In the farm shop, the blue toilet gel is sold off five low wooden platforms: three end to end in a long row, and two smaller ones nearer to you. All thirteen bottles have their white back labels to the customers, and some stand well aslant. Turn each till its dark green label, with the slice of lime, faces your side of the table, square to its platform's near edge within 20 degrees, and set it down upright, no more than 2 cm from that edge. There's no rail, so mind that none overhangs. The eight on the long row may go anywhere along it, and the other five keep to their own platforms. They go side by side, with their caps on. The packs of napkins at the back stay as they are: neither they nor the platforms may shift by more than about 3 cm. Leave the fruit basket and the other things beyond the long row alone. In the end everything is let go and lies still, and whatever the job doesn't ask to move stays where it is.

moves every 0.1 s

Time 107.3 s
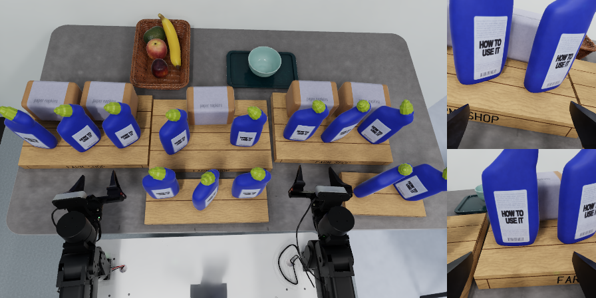C567 R579698322500519598600507498088 L425703317498527596598480508088

L505494501497502499500
L510487501494503498500
L520471502488507496500
L527463503483509495500
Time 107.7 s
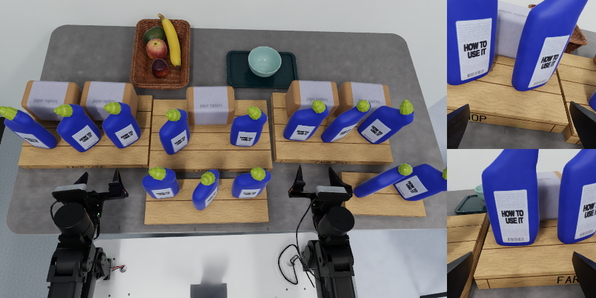C567 R579698322500519598600507498088 L430696318506538592597477503088

L535455503478512495500
L539453501474514495500
L543455499472515497500
L547460495471518499500
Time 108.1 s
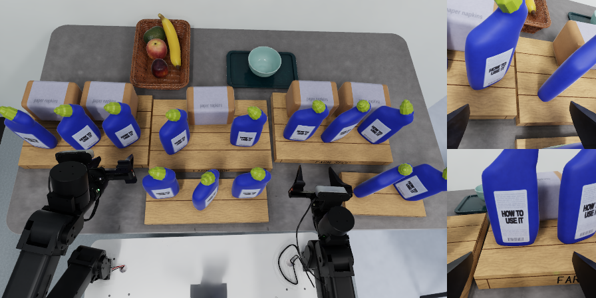C567 R579698322500519598600507498088 L443678321521560577596472495088

L553471488474520505500
L556480483478522509500
L559489478481524514500
L559493478484525517500
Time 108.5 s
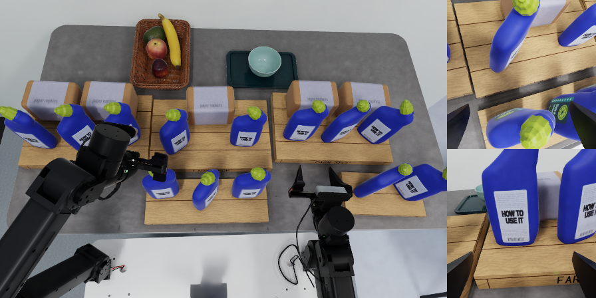C567 R579698322500519598600507498088 L469667317535583544593477470088

L560498475486525518500
L559500475487525519500
L552505477489523518500
L545510480490520517500
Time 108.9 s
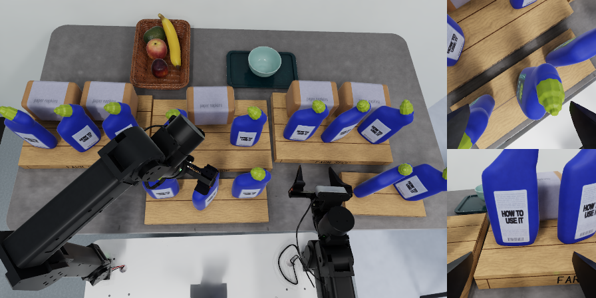C567 R579698322500519598600507498088 L494666311527594520582488444088

L531511485493515514500
L521509490495511511500
L507505495498505506500
L500504497499502504500
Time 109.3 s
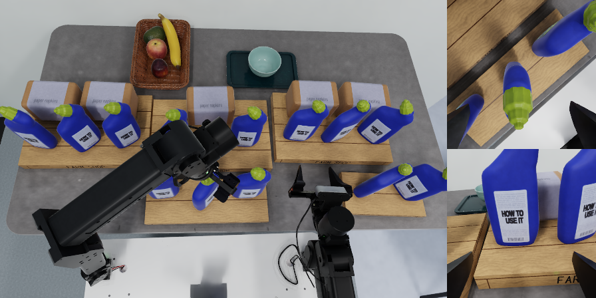C567 R579698322500519598600507498088 L502668308520597512576493435088

L497502499
L498502498
L499502499
L499502499
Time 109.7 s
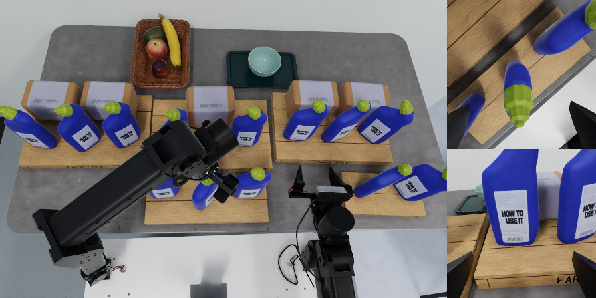C567 R579698322500519598600507498088 L502668308519597512576493435088

L499502499
hold
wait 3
L500510500498500503500
L499519500496500506500
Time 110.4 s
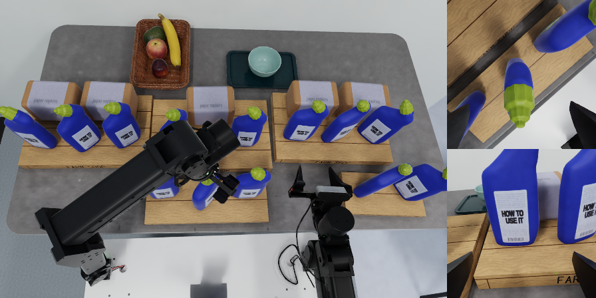C567 R579698322500519598600507498088 L501669308517598511576494435088

L499535500493501510500
L499544500492501513500
L500539501493500511474
L500529501495500508474
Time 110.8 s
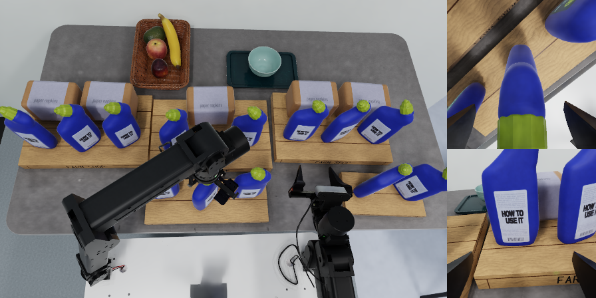C567 R579698322500519598600507498088 L501685307501600500576500435071

L500513501497499503460
L500505501499499501460
L500501500500499500460
L499500501500500500464
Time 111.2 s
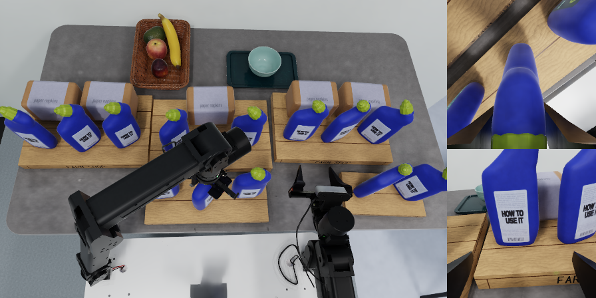C567 R579698322500519598600507498088 L501687307499600499576500435036

L499500501500500500465
L499500500500500500465
L500495500
L500490501
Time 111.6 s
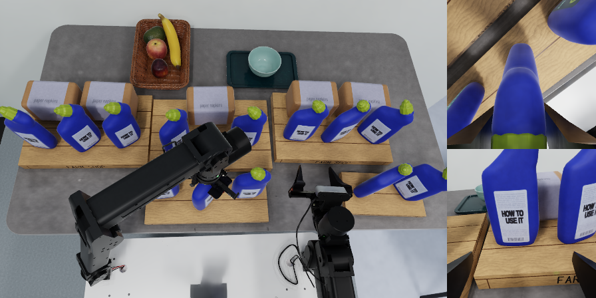C567 R579698322500519598600507498088 L501687307499600499576500435036

L499488500
L498486500
L498490499
L499494499
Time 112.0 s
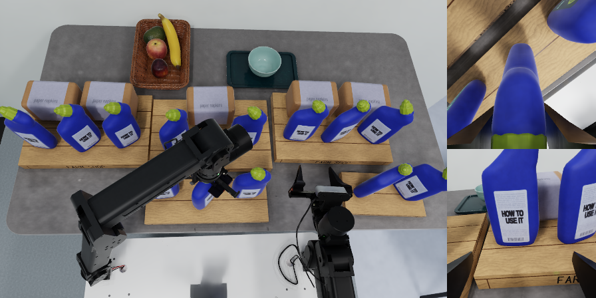C567 R579698322500519598600507498088 L501685308498600498576500435036

L500495500
L500495500
L500495500
L499495500
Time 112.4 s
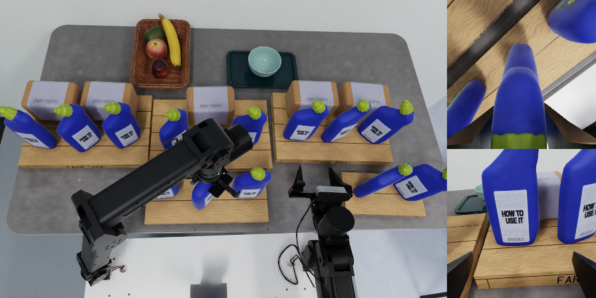C567 R579698322500519598600507498088 L501685308498600498576500435036

L499496500
L499496500
L500497500
L500498499
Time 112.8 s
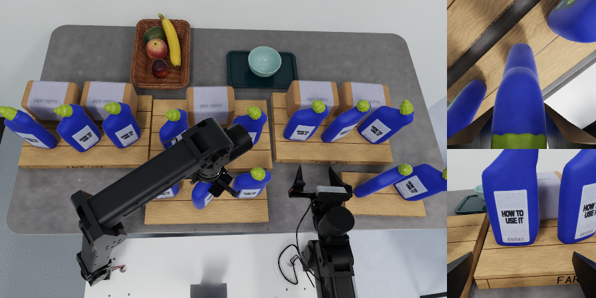C567 R579698322500519598600507498088 L501684308498600498576500435036

hold
hold
hold
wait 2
L495499496500494500490
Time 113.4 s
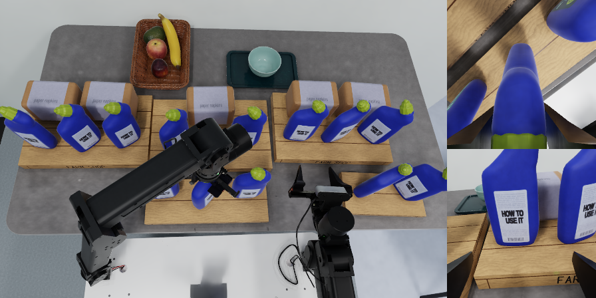C567 R579698322500519598600507498088 L501684307499600499576500435036

L489497491500489500490
L481495485500477500490
L476495481500467500490
L480496483500457499490
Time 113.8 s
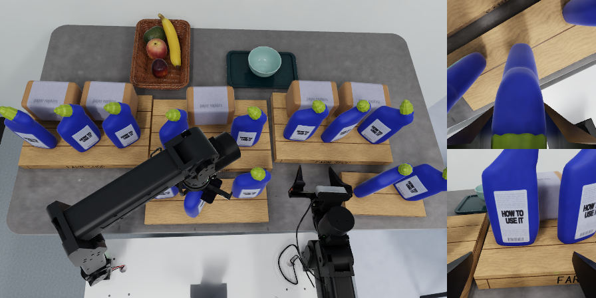C567 R579698322500519598600507498088 L493682301499600499592500461036

L487497487500452499490
L494500490500449499490
L496501491500448499490
L496501491500448500490
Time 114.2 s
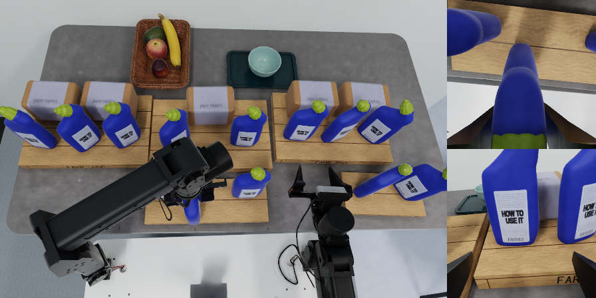C567 R579698322500519598600507498088 L490681296500600499598500521036

L496501491500448500490
L497502492499448500490
L497502493499448500490
L503503496499449500490
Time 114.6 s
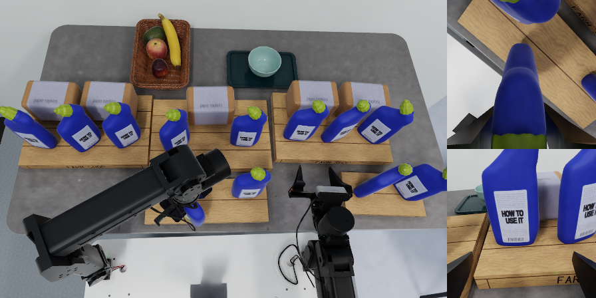C567 R579698322500519598600507498088 L490681292500600500567500574036

L508503496499449500490
L519504501499452499490
L527506506498455500490
L526506508499465500490
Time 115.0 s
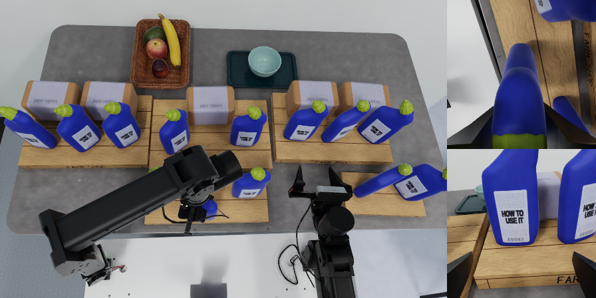C567 R579698322500519598600507498088 L497682293501600501517499599036

L519505506499475500490
L508503502499486501490
L502502500499494501490
L499502499
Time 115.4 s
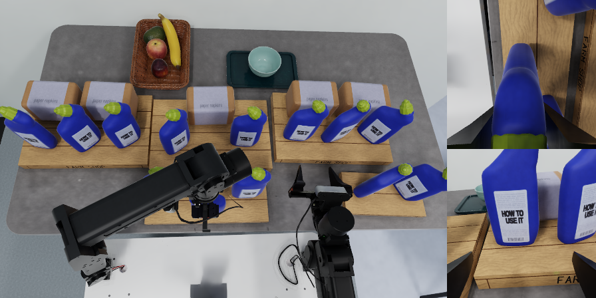C567 R579698322500519598600507498088 L501683295502600501501499600036

L499502499
L499502499
L499502499
L499502499
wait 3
L502504499498500501490
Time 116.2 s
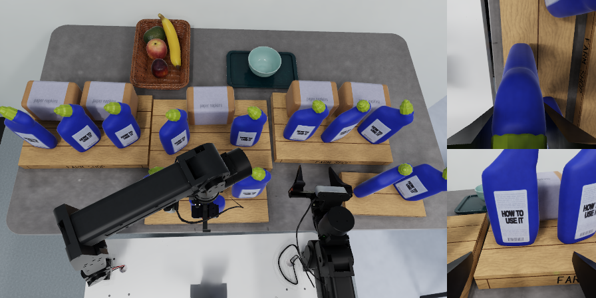C567 R579698322500519598600507498088 L501683294501600501500499600036

L504509499497500501490
L503512499
L502512500
L500510501499500500490
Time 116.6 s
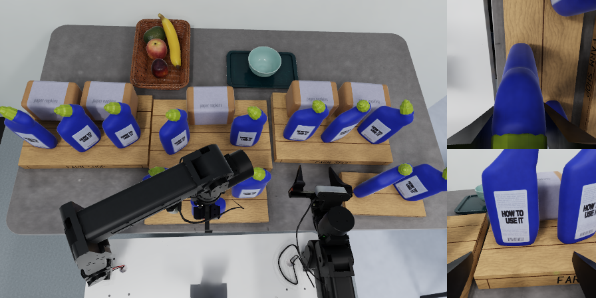C567 R579698322500519598600507498088 L501687294500600498500502600036

L500508501499500501490
L500507501499500501540
L500506501499500501540
L500504501500500501540
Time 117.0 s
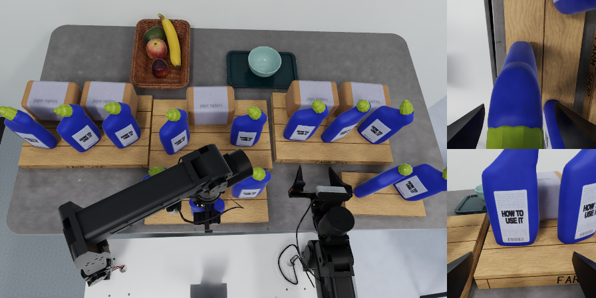C567 R579698322500519598600507498088 L502687294501600497500503600068

L500501501500500501527
L496494502501500501512
L491487503502500500505
L475480507504499499500
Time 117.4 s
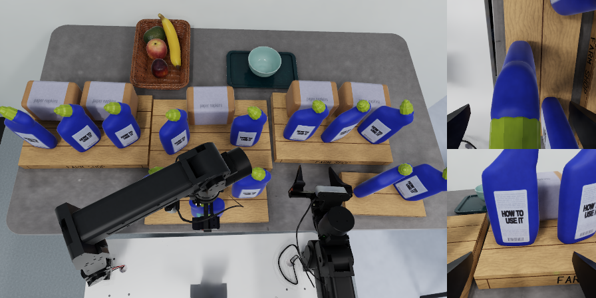C567 R579698322500519598600507498088 L501685294502600498499502600087

L462474510506499497500
L452474520508497497500
L450477529509496496500
L453482533509496496500
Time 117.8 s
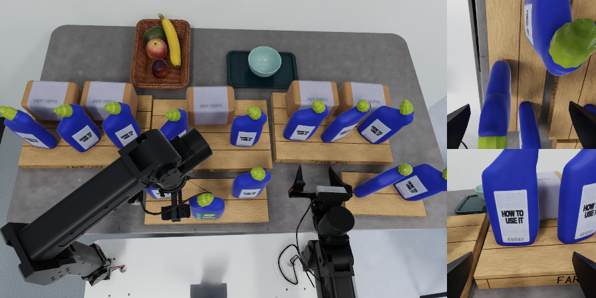C567 R579698322500519598600507498088 L483672302510599509492492599087

L457484532509496496500
L469490525507498498500
L478494519505499499500
L489499510
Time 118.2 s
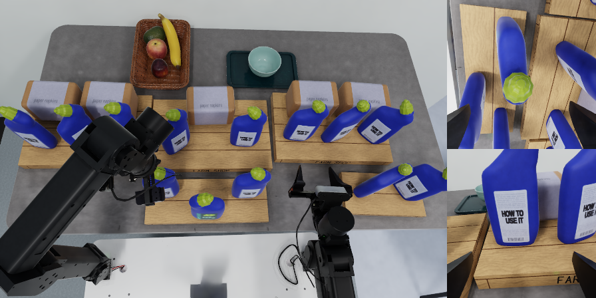C567 R579698322500519598600507498088 L472668309513598517487485598087

L496501505
L500502502
L500503502
L500503502
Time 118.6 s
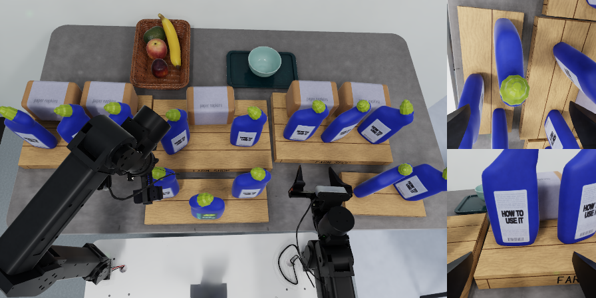C567 R579698322500519598600507498088 L471668310513598517488484598087

L500503502
L500502501
hold
hold
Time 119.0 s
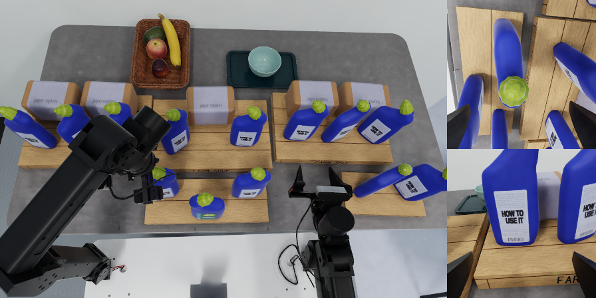C567 R579698322500519598600507498088 L471668310513598517488484598087

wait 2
L500509500498500502500
L500519500495500504500
L499534499491500508500
L499544499488500511500
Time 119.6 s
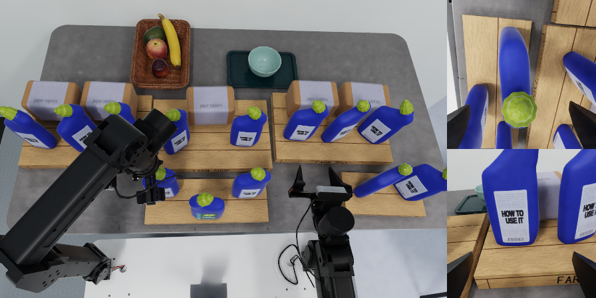C567 R579698322500519598600507498088 L471677310506599509489492599087

L499539499489500509475
L500530500492500507475
L500515500496500504460
L500506500498500502460
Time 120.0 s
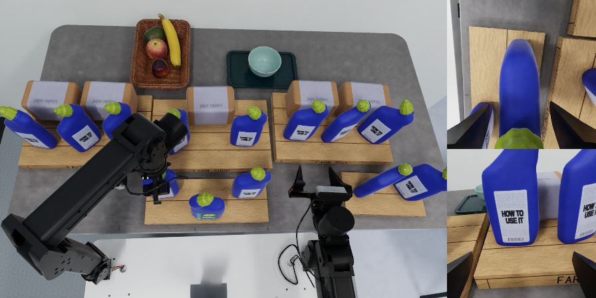C567 R579698322500519598600507498088 L471687310499600500489500599052

L500501499499500501460
L499500499499500501465
L499500499499500501465
L499500499499500501466
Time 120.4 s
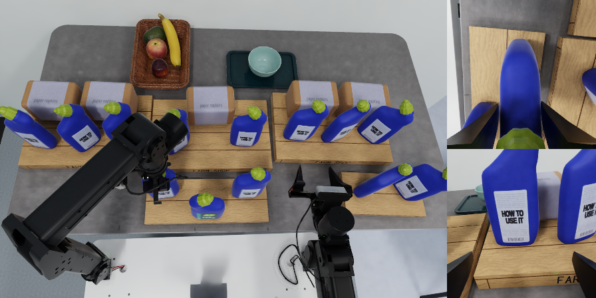C567 R579698322500519598600507498088 L471687310499600500489500599035

L499494499
L499488499
L499486498
L499486499
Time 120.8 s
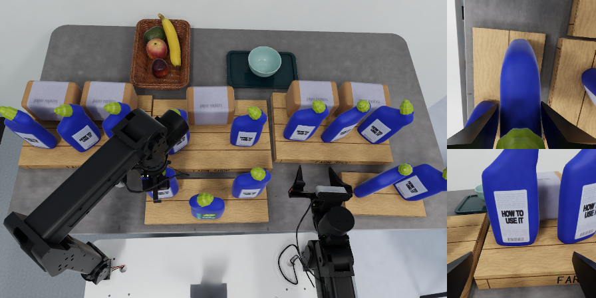C567 R579698322500519598600507498088 L471684310498600498489501599035

L499491499
L499495500
L499496500
L500496500
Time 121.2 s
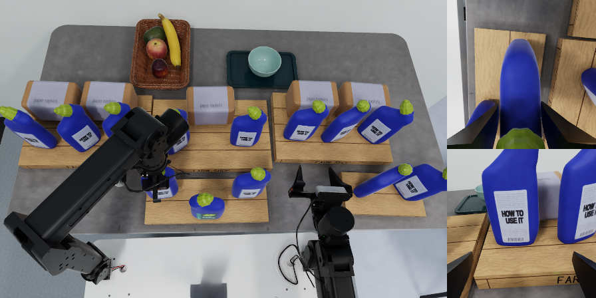C567 R579698322500519598600507498088 L471683309497600498490502599035

L500496500
L500496500
L500497500
hold
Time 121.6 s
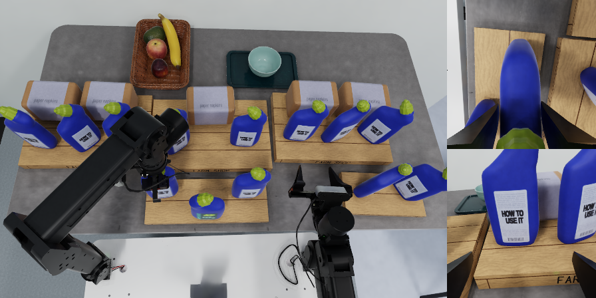C567 R579698322500519598600507498088 L471683310498600498490501599035

hold
hold
L499497498501509499490
L499496497501518499490
L499496494501534500490
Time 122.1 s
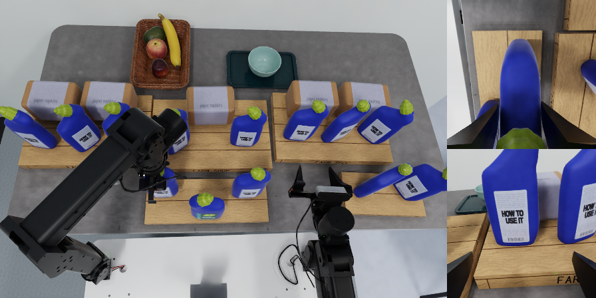C567 R579698322500519598600507498088 L470681309499600500504500600035

L499498492500545500490
L498499491500551500490
L498501492500553500490
L499502492501553500490
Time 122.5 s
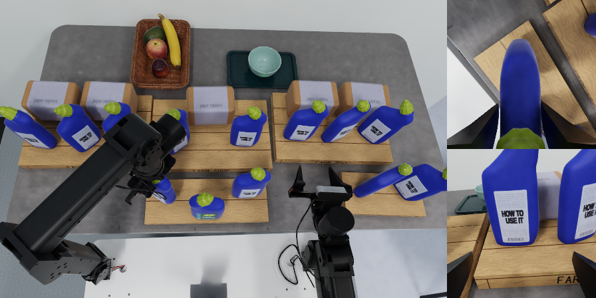C567 R579698322500519598600507498088 L469681306499600499560501580035

L500502492501553500490
L500501493502554500490
L500501494502554500490
L500501494502553499490
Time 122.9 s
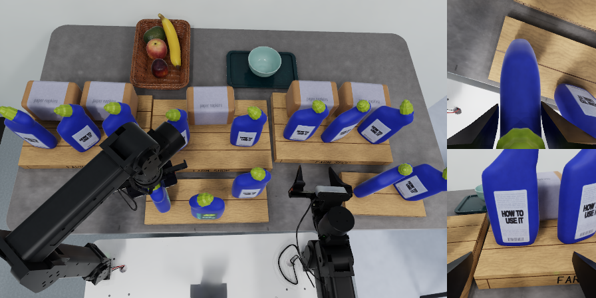C567 R579698322500519598600507498088 L468681302499600499596501527035

L500501495502553499490
L501501494502554499490
L502501494502554499490
L503500494502553499490
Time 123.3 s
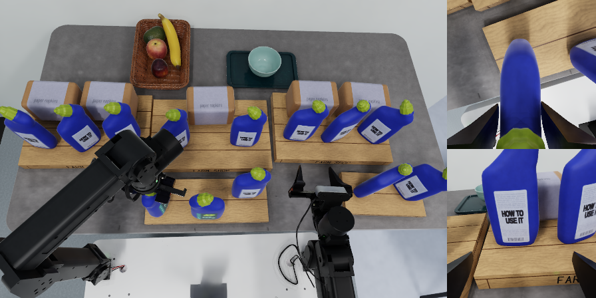C567 R579698322500519598600507498088 L468681300499600499595500470035

L503500494502553499490
L503500494502554499490
L502500494501554499490
L503502494501553499490
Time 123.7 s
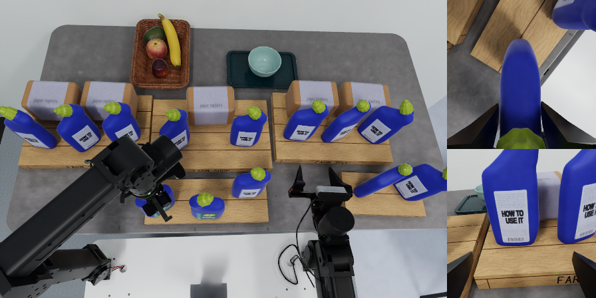C567 R579698322500519598600507498088 L468680297499600500551501414035

L503504492501552499490
L503506494501543498490
L504506496501533498490
L505504499501519497490
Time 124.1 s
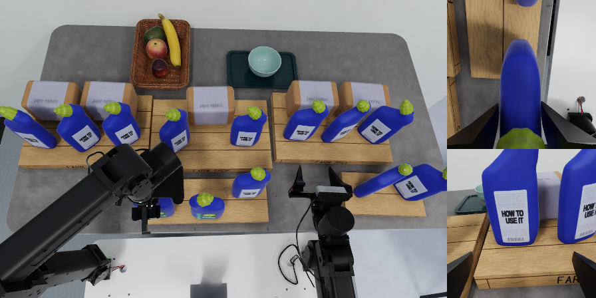C567 R579698322500519598600507498088 L467682295499600500505500400035

L506502500500508497490
L506501501500502497490
L506501501
L506501501
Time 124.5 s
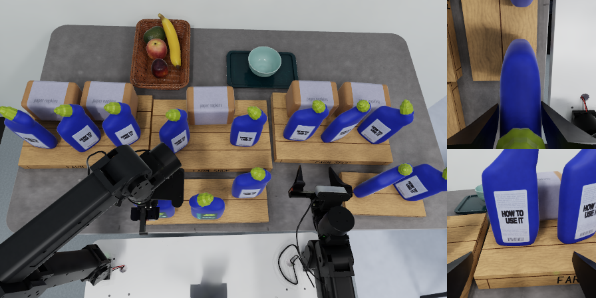C567 R579698322500519598600507498088 L467682295499600501501501400035

L505501501
L504501500
L503501500
hold
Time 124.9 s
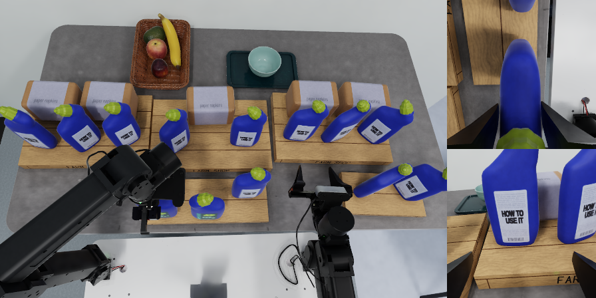C567 R579698322500519598600507498088 L468682295501600501500501400035

hold
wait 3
R506496498495503501500 L501506500499500500490
R512493497491505503500 L502511501498500499490
R524486494483510507500 L502513501
